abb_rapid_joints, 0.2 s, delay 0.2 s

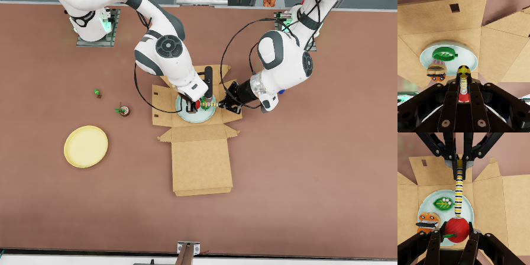R joints 18 37 34 -101 -19 139 -32, 447 4 110, 0 18 -98, 100 1 0, 48. L joints -18 18 -18 -128 -66 153 -67, 447 117 120, -1 -60 -80, 100 -1 0, 13. Camera 838 29 927, -32 -1 -95, -2 100 0
T_ROB_R: MoveAbsJ [18.0,37.0,33.5,-101.4,-19.4,139.5,-31.7], vmax, fine, tool0;
T_ROB_R: g_MoveTo 48.2;
T_ROB_L: MoveAbsJ [-17.8,17.7,-18.5,-128.4,-65.9,152.7,-66.6], vmax, fine, tool0;
T_ROB_L: g_MoveTo 13.5;

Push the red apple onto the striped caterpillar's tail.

T_ROB_R: MoveAbsJ [17.9,37.0,33.6,-101.4,-19.4,139.5,-31.7], vmax, fine, tool0;
T_ROB_R: g_MoveTo 33.1;
T_ROB_L: MoveAbsJ [-18.5,18.2,-18.5,-127.8,-65.7,153.1,-67.6], vmax, fine, tool0;
T_ROB_L: g_MoveTo 0.0;
